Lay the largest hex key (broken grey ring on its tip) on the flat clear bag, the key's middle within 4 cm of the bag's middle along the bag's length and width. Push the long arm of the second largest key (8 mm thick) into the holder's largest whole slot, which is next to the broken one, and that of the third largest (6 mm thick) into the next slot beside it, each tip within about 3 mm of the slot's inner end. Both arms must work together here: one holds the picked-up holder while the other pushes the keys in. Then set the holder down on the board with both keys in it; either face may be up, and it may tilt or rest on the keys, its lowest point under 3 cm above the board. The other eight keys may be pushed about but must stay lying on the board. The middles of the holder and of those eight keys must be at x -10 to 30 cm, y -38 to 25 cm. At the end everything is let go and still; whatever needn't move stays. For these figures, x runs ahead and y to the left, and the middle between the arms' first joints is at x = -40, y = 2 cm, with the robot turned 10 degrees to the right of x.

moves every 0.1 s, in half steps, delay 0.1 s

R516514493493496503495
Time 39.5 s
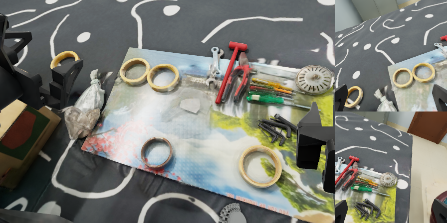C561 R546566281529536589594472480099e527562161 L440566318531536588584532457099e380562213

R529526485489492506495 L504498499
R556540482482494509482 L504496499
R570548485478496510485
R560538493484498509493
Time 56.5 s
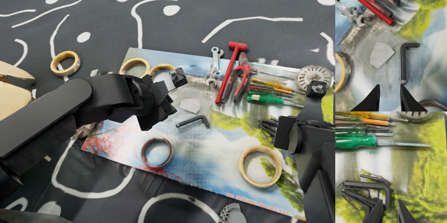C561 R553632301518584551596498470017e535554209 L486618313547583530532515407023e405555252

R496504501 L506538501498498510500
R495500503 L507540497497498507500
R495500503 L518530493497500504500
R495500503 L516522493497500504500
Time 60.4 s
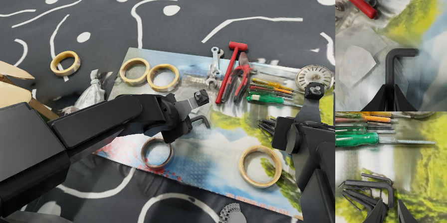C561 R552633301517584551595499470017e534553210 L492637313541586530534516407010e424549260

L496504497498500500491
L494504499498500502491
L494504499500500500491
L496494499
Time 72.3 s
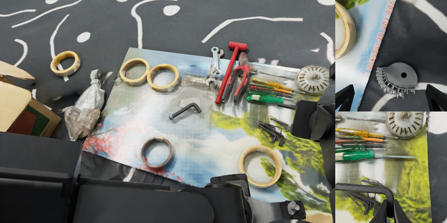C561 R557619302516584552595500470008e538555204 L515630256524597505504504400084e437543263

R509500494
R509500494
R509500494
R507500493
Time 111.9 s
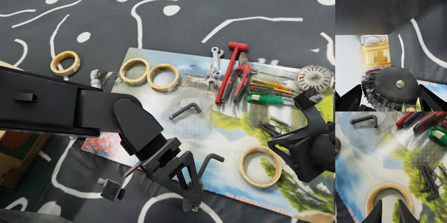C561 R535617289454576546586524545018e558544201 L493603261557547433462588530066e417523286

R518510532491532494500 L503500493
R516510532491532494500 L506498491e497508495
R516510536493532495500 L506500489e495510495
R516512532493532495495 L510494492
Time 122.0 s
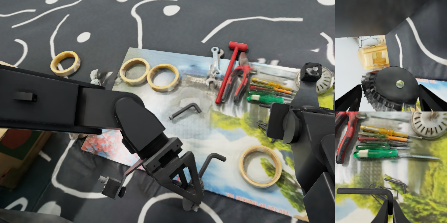C561 R546620304511582557598502479005e541553204 L494604262555550433463586534066e416523286

R490470490512464490496
R480468478516466491496
R468470463518466491496
R462478452516464491496
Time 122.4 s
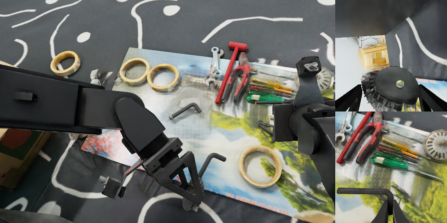C561 R542613304499575567600498503005e548551199 L494604262555550433463586534066e416523286

R460476454516464491496
R465470459518466491496
R461468460518466491496
R460472456518466491496
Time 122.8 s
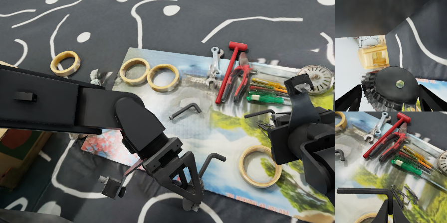C561 R535607298486565574596492525005e553550190 L494604262555550433463586534066e416523286

R458474455518464493496
R458478453516464491496
R462476454516466491496
R458474453516466493496
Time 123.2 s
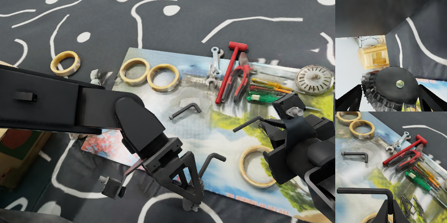C561 R527601292470555578588483545005e558547184 L494604262555550433463586534066e416523286

R458476451516466493496
R456476453518464493496
R460484454514468492496
R465492459509476494496
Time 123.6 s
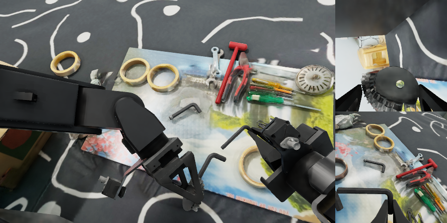C561 R519594285454546576574473561005e563544181 L494604262555550433463586534066e416523286

R473496469507482495496
R477512471501490496496
R482520474499494496496
R480522474
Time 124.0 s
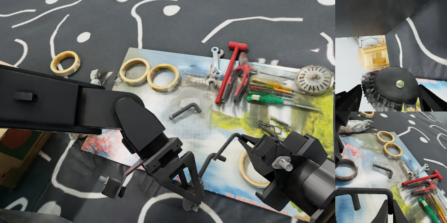C561 R515593282448544574568468566005e564542180 L494604262555550433463586534066e416523286

R482520476
R485518481
R485518481
R483520481
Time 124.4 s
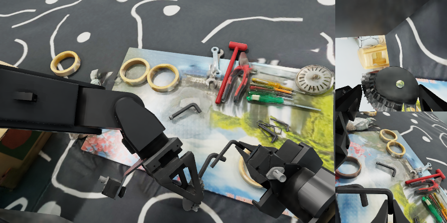C561 R514595280448544573567468567005e564543179 L494604262555550433463586534066e416523286

R479520482
R479518484
R482512486
R488512488
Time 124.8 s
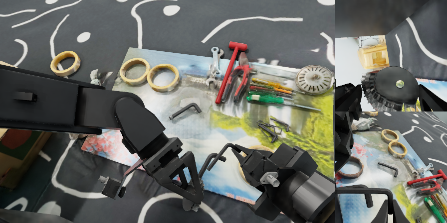C561 R513596279448544573567468567005e563544178 L494604262555550433463586534066e416523286

R490512486
R490512486
R490512488
R490512486
R490512486
R490512486
R490512486
R490512486
R492508490
R494502497
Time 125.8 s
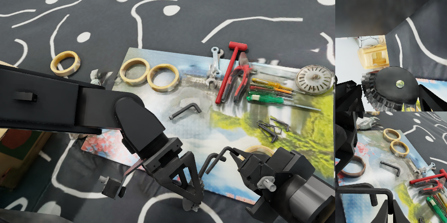C561 R512597278448545573566468568005e563544178 L494604262555550433463586534066e416523286

hold
hold
L504496501501500496490
R496498499 L508492500501498494490
R496498499 L506494499501496494490
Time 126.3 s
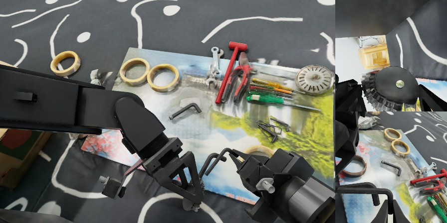C561 R512598278447545572566468568005e563544178 L494603262556549434464587534066e416523286

R496498499502498502496 L507492497
R496500497 L506492499499500496490
L504494503
L503496505
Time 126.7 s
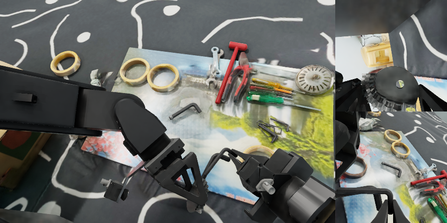C561 R511597278447544572566468568005e563544178 L495602261558548434466588534066e416523286

L502500502
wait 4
L499500504
hold
R498504498498500498496 L501502504502496500490
R497508493494498497496 L501506504502494502490
R495508493 L502504502
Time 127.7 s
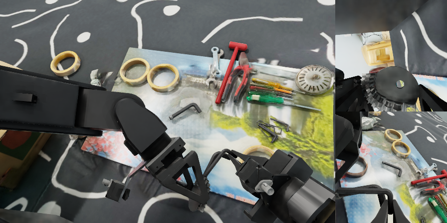C561 R511598277447545572566468568005e563544178 L496602261559548435466588534066e416523286

R499504496 L502498500500498500490
R503506496496498497496 L502500502
R505510495495500495496 L499500504500498500490
R505508497495500495496 L501498504
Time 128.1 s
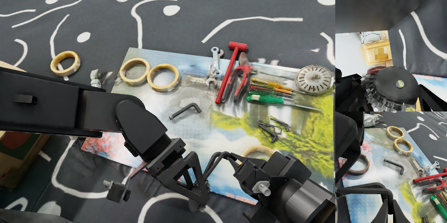C561 R511599277447547571565469569005e563544178 L496603261559548436465588533066e416523286

R506504499 L503494507
R504504499497500495496 L503496507
R504504499 L501498506502498500490
R504498501500498500496 L501496506
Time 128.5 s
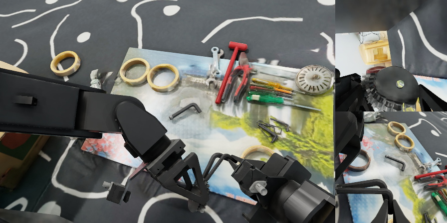C561 R511600276449550570565469570005e563544178 L496603261559549436464587533066e416523285

R502494502504498503495 L503492505500500498490
R502496502 L502492502
R504498503 L501496504
R504498503 L503494507
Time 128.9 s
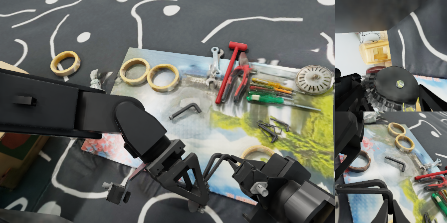C561 R511600276448549570565469570005e563544178 L496603261559549436464587533066e416523285

R504498503 L503494507
R504498503 L503496507
L503496505
L503494507
L503494507
L503496507
L503496507
L503494507
L503494507
L503494507
R500502498498500498496 L503498505502498500490
R501506496496498497496 L504502503502496500490
R495506493 L503498496498498500490
R493506493498496498496 L501492496496500499490
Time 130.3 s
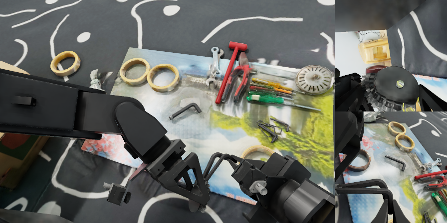C561 R511600276448550570564469570005e563544178 L496603261560549437463587533066e416523285

R490506488500492498496 L499494496494500501490
R488506486500490498496 L498494498491498504490
R487504483502488500496 L501490496489500504490
R483500483504486503496 L503484496489500504490
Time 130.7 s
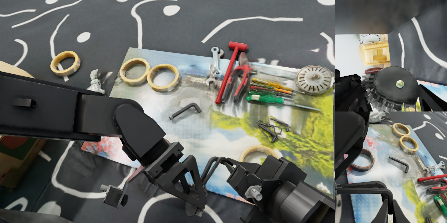C561 R509601275445549568560467573005e563543179 L494604259558547434461588528066e415524285

R487500485502488500496 L509488504491494504490
R486502487502490500496 L514488511491490502490
R481502482500488502496 L512488512494492499490
R476506475495488503496 L508490510498498498490
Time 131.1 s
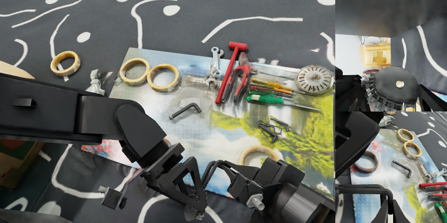C561 R508600274441547565555464576005e565542180 L495603258558544431457588520066e415524285

R476506475495488503496 L508492512496496501490
R481502482500490502495 L508490512493494505490
R490502490502494498495 L511494518497490504490
R495506495501498496495 L516498523502488500490
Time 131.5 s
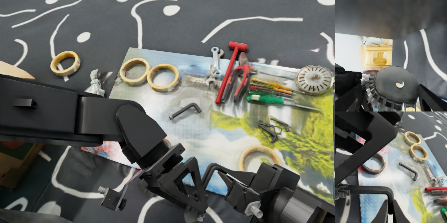C561 R506601272437548562551465579005e565542180 L495602257558542430455588516066e415525285

R495506495498502498495 L516496523507490497490
R495506493496502499496 L512496521509494496490
R490502490495498503496 L506492513505500497490
R486502487497496506496 L502490511500502500490
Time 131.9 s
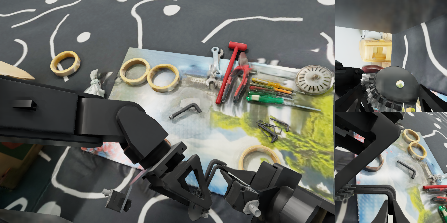C561 R507601272439549562550464578005e565542181 L496603258561543434455588516066e415525284

R491500492499500504496 L500492508500504500490
R496498499500504502495 L500494508502504498490
L500494510
R500498502501506504495 L499496508504504501490
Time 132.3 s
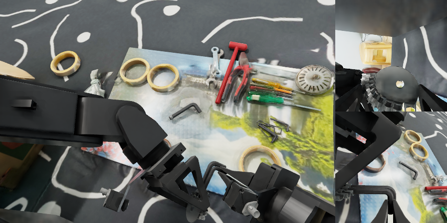C561 R506601272438549561550464579005e565542180 L495603257559543432455588516066e415525285

R503496507501508504495 L495498505504508501490
R503498505499506504495 L497498507504506501490
R503498505 L500498508
R501498504 L501498506
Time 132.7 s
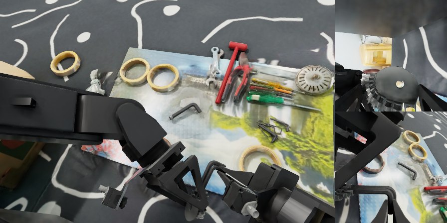C561 R506601272438548562551464578005e565542180 L495602258558543431455588517066e415524285

R501496504 L501498506
R501496504 L501498506
R501498504 L501498504
R501498504 L501500504
R501498504 L501500506
R501498504 L501500504
R501498504 L501498504
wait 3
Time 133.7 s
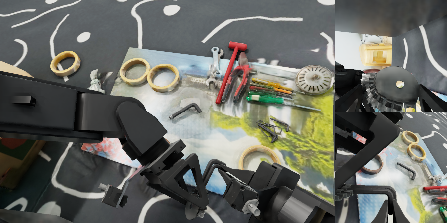C561 R506601272439548563552465577005e565542180 L495602258558543431456588518066e415524285

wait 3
R498498500500500500519
R498500500500500500519
R500500498500500500515
hold
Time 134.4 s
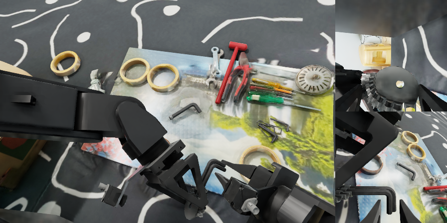C561 R506601273439547563553465577021e564543180 L495602258557544431455588519066e415524285

hold
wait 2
R510496492
R517490483
R530480471
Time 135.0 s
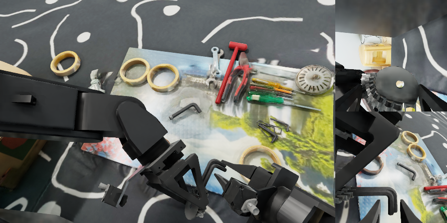C561 R506600272439547563554466577022e565542179 L495602258557544431456588519066e415524285

R546472462
R557464466 L502504502499494504490
R557462470 L503506505497488507490
R557458476 L504508509494478511490
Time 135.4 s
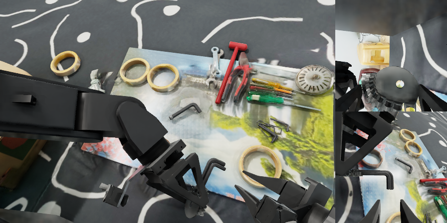C561 R514595266439547564554466577022e570537173 L495603259558546433453586518066e415524285

R561458479 L506510511491470515490
R563460479 L505508505489470514490
R563462479 L501510506489468514490
R550470483 L499512506489468516490
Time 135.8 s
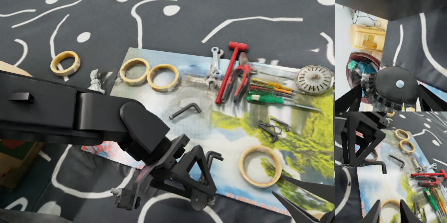C561 R526587262439547564554466577022e577528168 L498605263566551444441581504066e414524285

R537478487 L500512502487470516490
R516488493 L500514498487470516490
R507492495 L500514500489468516490
R503496496 L498514502487468516490
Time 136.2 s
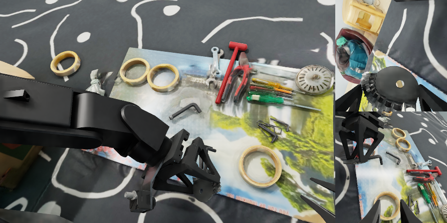C561 R531584261440547564554465576022e580524166 L500608267570557457433572485066e412524285

R503496496 L498512502487468514490
R503498496 L500516502489468516490
R503498496 L498514500487470516490e495508495
R503498496 L502514500489470514490
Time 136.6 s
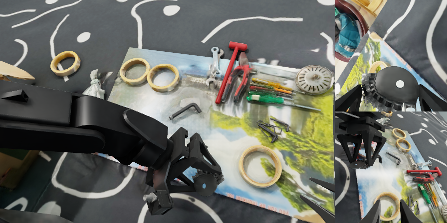C561 R531584261440547564554465576022e580524166 L501611270572563471431562463066e411526284

R505498497 L502516500491472517490
R503498496 L504514499487470516490
R505498497 L511514496487470514490
R503498496 L513514494487470514490
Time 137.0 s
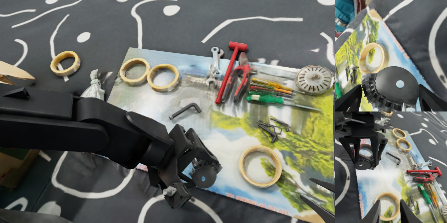C561 R531584261440547564554465577022e580524166 L500614274568571483434551445066e411527283

R505498497 L509516498489468516490
R503498496 L506518501489468516490
R505498497 L506518503489468514490
R505498497 L505522505489468516490
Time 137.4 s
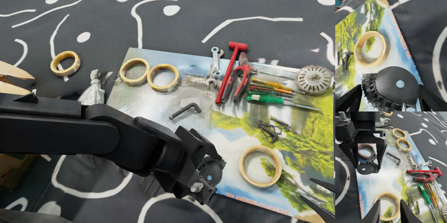C561 R531584261440547564554465577022e580524166 L503616275563578494443540428066e412530281

R505498497 L503524507488468518490
R503498496 L502524509488468518490
L505522507489466516490
L502524509491466517490
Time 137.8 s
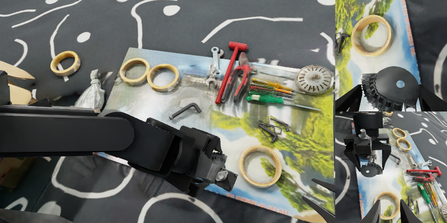C561 R532584260440548564554465577022e580523166 L504618277553585502457528414066e415533278

L501526506488466518490
L501526506488466518490
L502524509489466516490
L499526506488466518490
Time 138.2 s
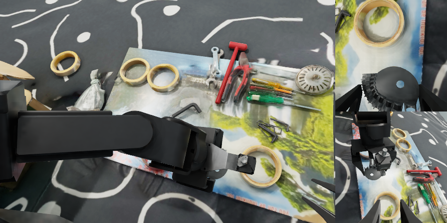C561 R531584260440547564554465577022e580523166 L506621280541591507475519405066e420536275

L497528507488466518490e536510484
L499528506488466518490e538506483
L496528509492470521490
L499536506491474515490
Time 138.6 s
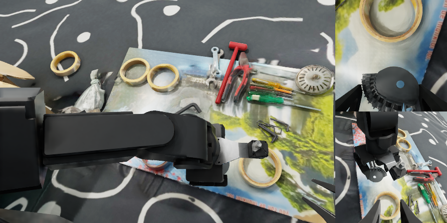C561 R532584260440548564554465577022e580523166 L507624282527596509496511401065e427538272

L497544506494478511490
L486550501494486509490
L481548494495494505490
L479544494497496506490
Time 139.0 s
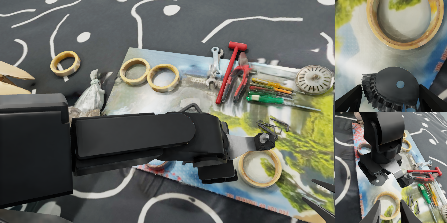C561 R532584260440548564554465577022e580523166 L509629284522597510506509401065e435538269

L481538492497496506490
L488528488
L488526488
L486528487
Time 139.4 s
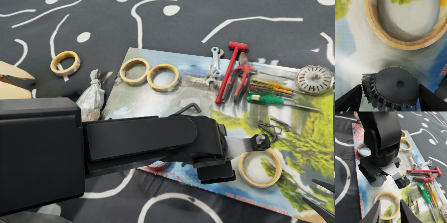C561 R532584260440548564554465577022e580523166 L508633285521597509508508401065e438538267

L484530489
L484526489
L484524489
L486524489
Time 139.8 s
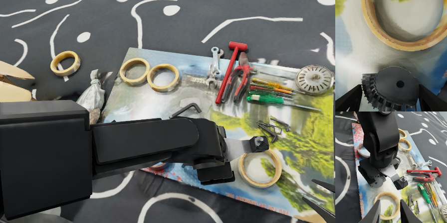C561 R532584260440548564554465577022e580523166 L508635285521597509508508401065e441538266

L488520488
L488516488
L488514488
L486514487
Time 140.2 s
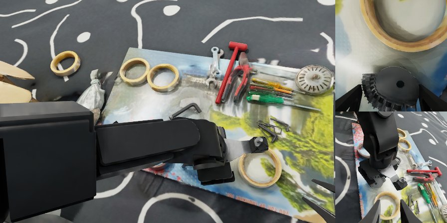C561 R532584260440548564554465577022e580523166 L508636285521597509508508401065e442538266

L486514487
L490512490
L491508494
L491508496
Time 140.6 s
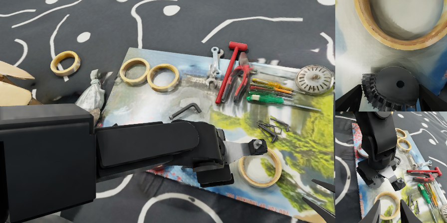C561 R532584260440548564554465577022e580523166 L508637284521597509508507401065e442538265

L491508496
L491508496
L491508496
L491508496
L491508496
L494506497
L494504497
L494504497
L496504497
L497504495
L496504497
L496504497
L496504497
L496504497
L496504497
L496502497
L496502497
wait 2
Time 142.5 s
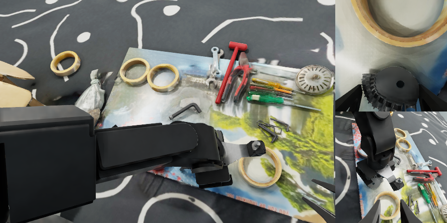C561 R532584260440548564554465577022e580523166 L507638284520598508508507401065e442539265

hold
L503500496500500498524
L503500496500500500524
L500500498498500500521
L503496505
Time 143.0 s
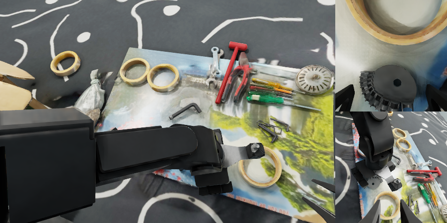C561 R532584260440548564554465577022e580523166 L506639282519598508508507401086e441539264

L504492509
L506492509
L506492509
L506484509
L504476511
L506454509
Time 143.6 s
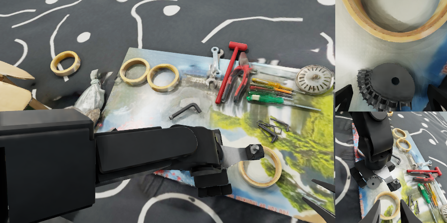C561 R532584260440548564554465577022e580523166 L506639282518598508508506400088e440539265

L508434510
L517414509501502492500
L523404506502502490500
L528414505500502490500
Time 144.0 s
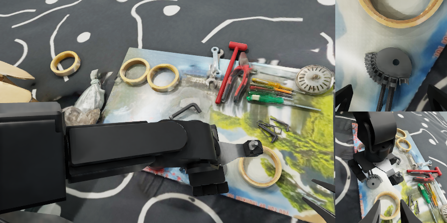C561 R532584260440548564554465577022e580523166 L503630281515599508508507401088e432540268

L526426511502502490500
L519450516503500493500
L513470515501500494500
L509482518
